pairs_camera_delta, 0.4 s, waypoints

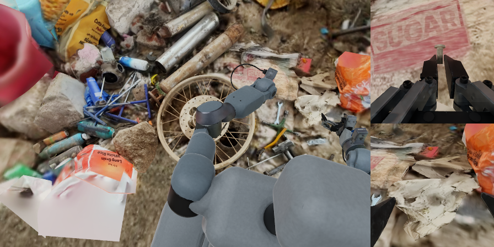R 685 -47 1284, 3 -64 77, 100 2 -3, 101. L 424 -220 1475, 27 -24 93, 89 43 -15, 10. Camera 1431, 0 -25 -97

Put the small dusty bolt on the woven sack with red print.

L: position x=-1 y=+0 z=+7 rotation rx=+0.2 ry=-0.1 rz=+0.0 grip=-10
